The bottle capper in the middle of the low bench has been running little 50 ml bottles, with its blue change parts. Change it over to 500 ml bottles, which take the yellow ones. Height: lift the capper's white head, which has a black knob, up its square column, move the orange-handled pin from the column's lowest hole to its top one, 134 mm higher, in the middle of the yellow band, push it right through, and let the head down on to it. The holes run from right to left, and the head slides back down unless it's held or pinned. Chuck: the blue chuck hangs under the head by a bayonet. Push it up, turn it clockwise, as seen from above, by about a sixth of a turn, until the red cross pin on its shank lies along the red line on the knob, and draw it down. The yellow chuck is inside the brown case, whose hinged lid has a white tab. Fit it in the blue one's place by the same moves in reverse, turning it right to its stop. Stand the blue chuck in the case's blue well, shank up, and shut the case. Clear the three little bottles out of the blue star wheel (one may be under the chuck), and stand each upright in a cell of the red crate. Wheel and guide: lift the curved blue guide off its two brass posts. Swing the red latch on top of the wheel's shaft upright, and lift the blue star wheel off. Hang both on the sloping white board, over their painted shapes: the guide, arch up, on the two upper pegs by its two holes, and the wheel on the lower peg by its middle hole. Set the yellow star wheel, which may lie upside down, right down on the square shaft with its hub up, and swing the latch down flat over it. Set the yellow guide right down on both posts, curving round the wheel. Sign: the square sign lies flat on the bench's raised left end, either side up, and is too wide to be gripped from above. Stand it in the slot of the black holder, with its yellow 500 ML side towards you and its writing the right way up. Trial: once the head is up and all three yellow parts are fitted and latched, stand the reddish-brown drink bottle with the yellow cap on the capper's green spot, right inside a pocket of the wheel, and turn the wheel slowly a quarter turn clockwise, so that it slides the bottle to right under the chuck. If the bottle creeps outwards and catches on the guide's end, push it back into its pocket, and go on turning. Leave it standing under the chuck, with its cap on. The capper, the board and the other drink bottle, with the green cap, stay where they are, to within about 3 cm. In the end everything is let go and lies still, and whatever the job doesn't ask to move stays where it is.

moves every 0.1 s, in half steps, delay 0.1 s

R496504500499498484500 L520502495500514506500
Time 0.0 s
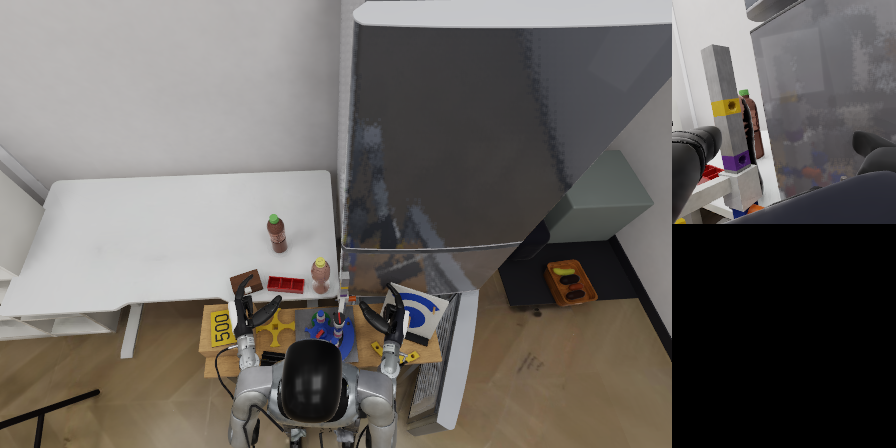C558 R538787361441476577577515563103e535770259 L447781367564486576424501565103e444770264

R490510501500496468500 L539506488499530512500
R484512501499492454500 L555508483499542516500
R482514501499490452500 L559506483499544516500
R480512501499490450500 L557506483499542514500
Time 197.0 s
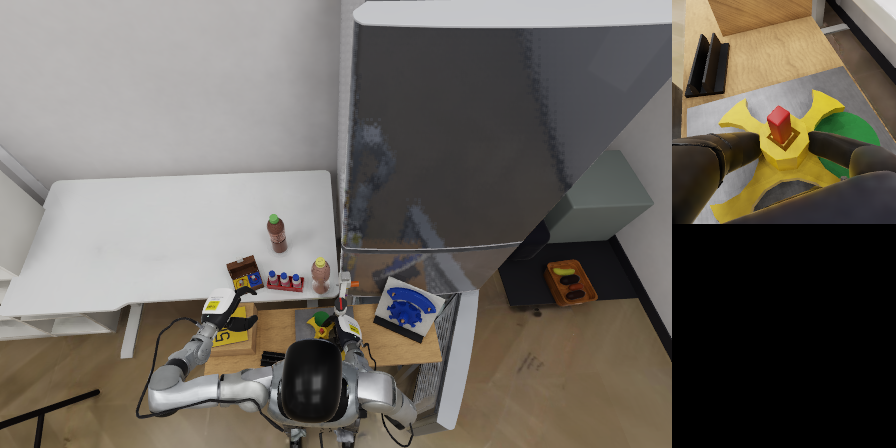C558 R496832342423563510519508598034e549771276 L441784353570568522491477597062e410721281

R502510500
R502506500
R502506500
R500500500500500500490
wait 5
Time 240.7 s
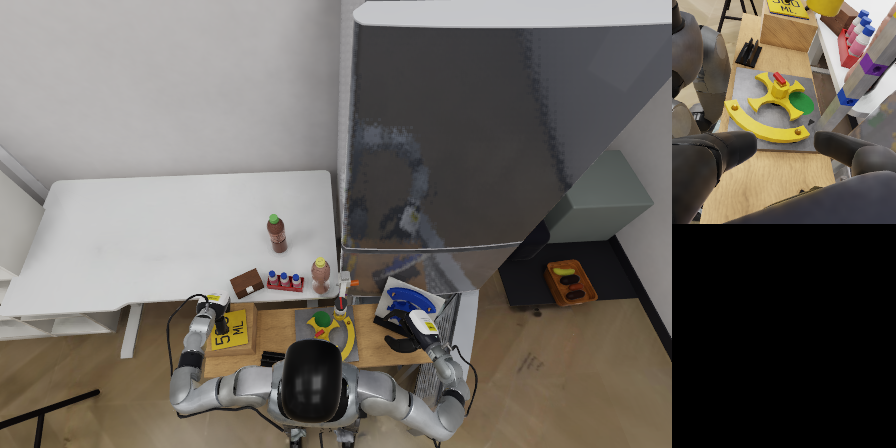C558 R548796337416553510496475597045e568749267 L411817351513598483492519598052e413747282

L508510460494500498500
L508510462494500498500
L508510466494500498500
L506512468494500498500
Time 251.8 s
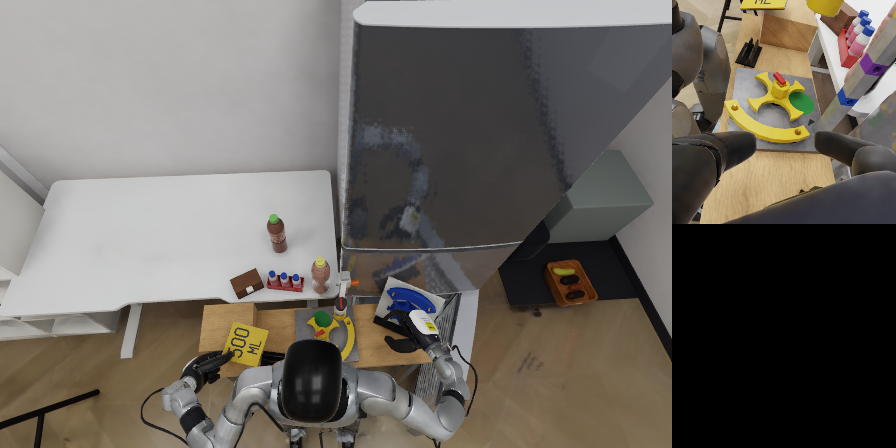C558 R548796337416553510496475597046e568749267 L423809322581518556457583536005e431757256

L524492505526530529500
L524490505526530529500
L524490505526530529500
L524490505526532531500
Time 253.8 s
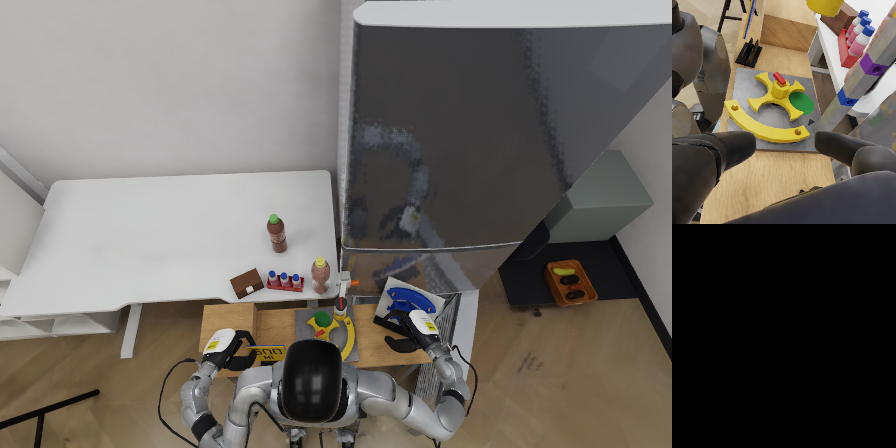C558 R548796337416553510496475597046e568749267 L443802324576565507489502599005e438760253

L510502507512508507500
L510506507512508505500
L510508505512508505500
L510508505512508505500
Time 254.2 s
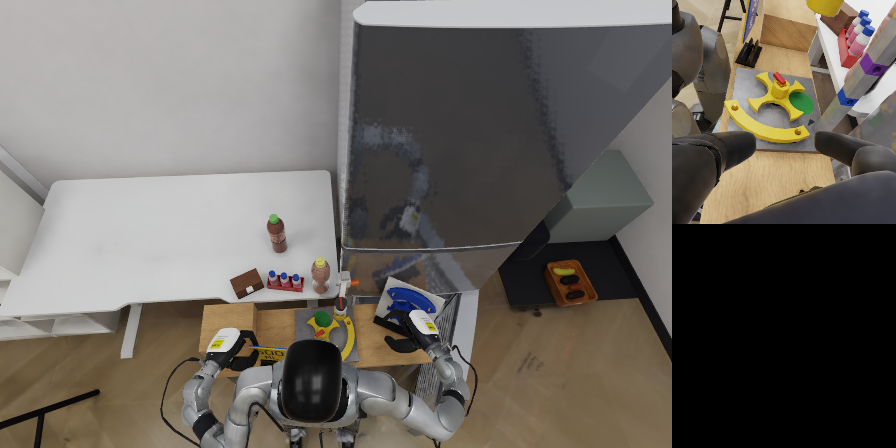C558 R548796337416553510496475597046e568749267 L445804324573569506495497600005e438761255

L510508505512508505500
L508502508508504502500
L506496508506500500500
L504492508506500498500
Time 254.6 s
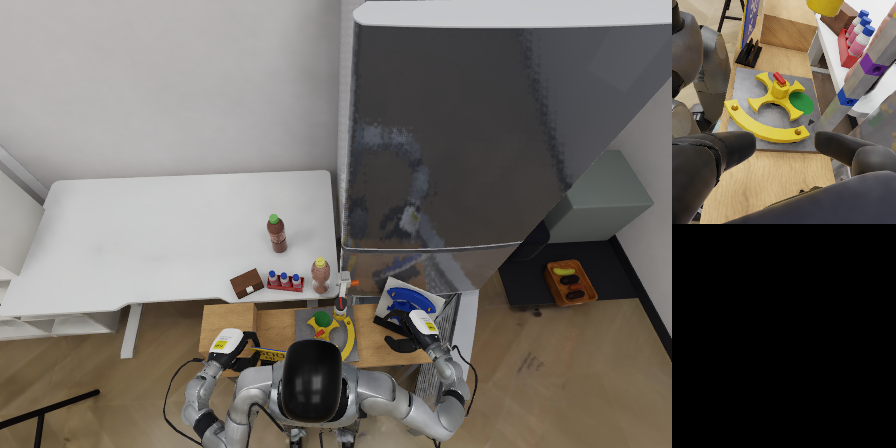C558 R548796337416553510496475597046e568749267 L445806324570571505500494600005e438763256

L504490508506500498500
L502490508506500498500
L504490508506498498500
L504490508506500498500
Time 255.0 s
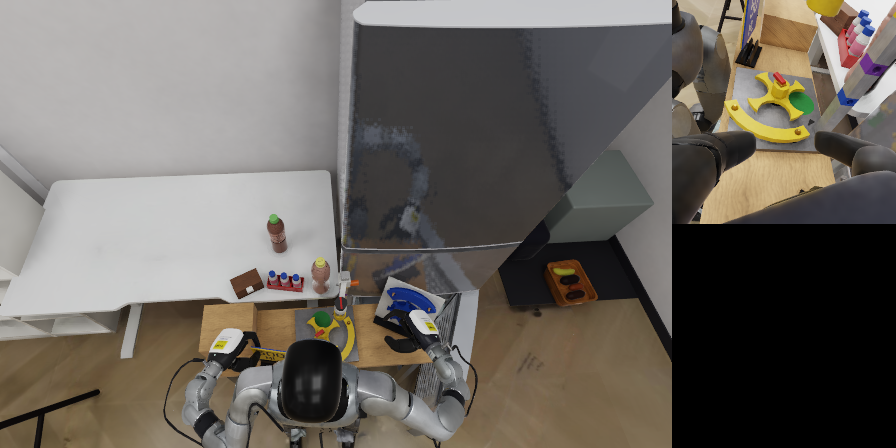C558 R548796337416553510496475597046e568749267 L446806324570571505499493600005e439763256

L502492506
L500494502
L500496502
hold
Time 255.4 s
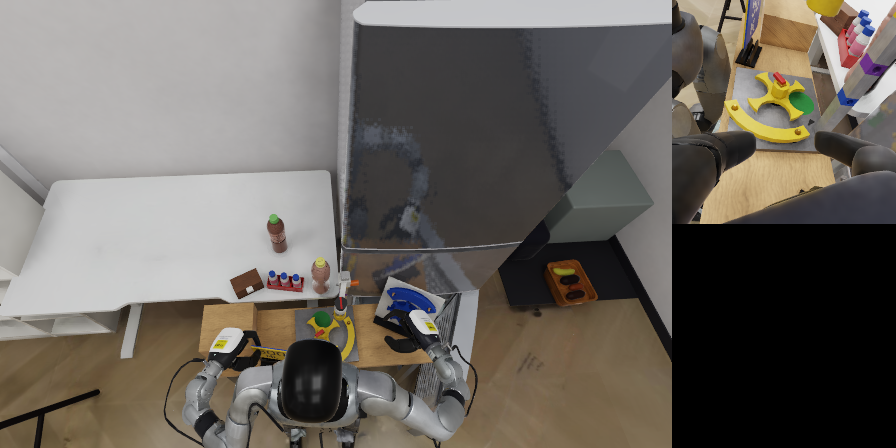C558 R548796337416553510496475597046e568749267 L446805325571570507499491600005e439763256

hold
hold
L500512500
L500524502500498502500
L498534500
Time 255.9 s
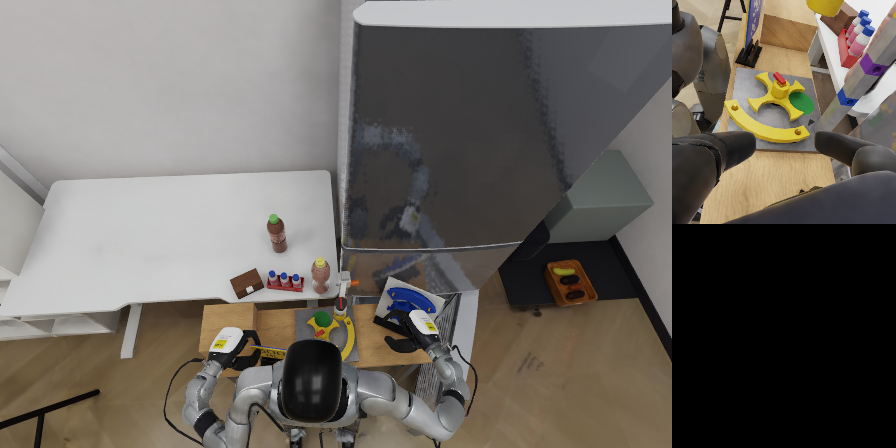C558 R548796337416553510496475597047e568749267 L446805326571570508499490599005e439763257

L498538496498498504500
L498528494
L500522494
L500516494
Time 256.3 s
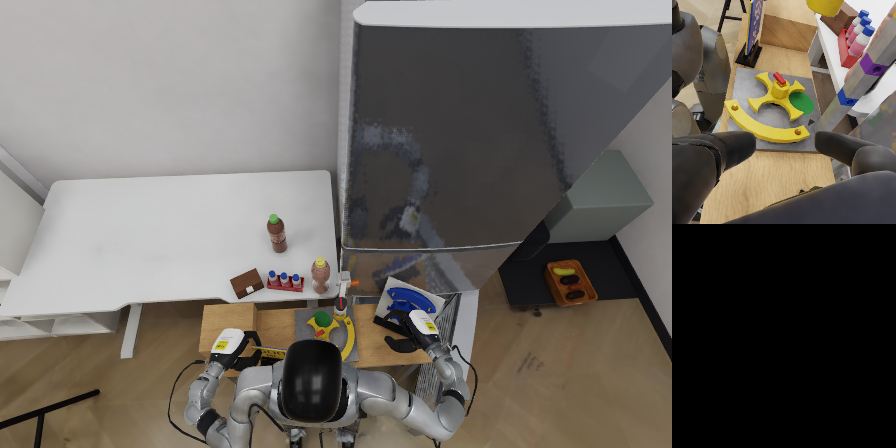C558 R548796337416553510496475597047e568749267 L445810326570571509498489599005e440765259

L502514496
L502514496
L502514496
L502516496
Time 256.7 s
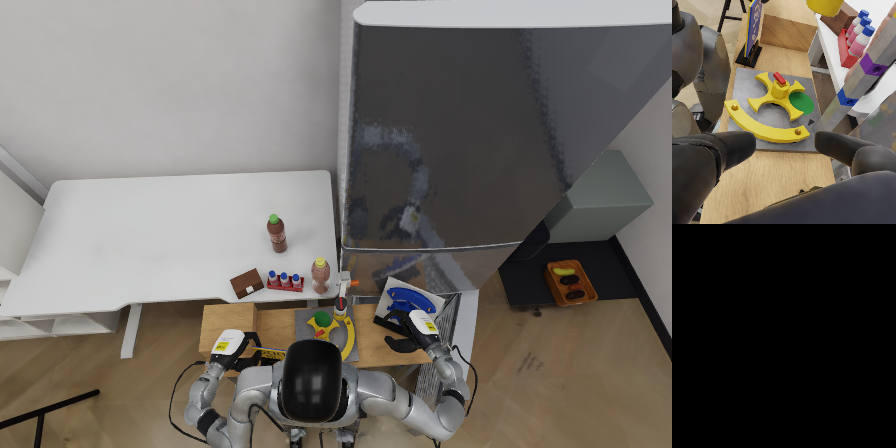C558 R548796337416553510496475597047e568749267 L445811326570571509498489599005e440766260

L502516496
L502516496
L502514496
L502514496
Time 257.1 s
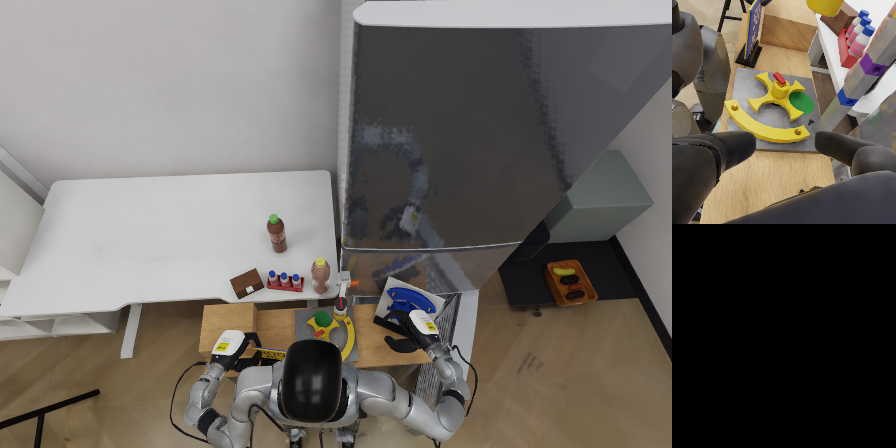C558 R548796337416553510496475597047e568749267 L445813326570571509498489599005e440766261

L502514498
L502516498
L504512496
L504508496
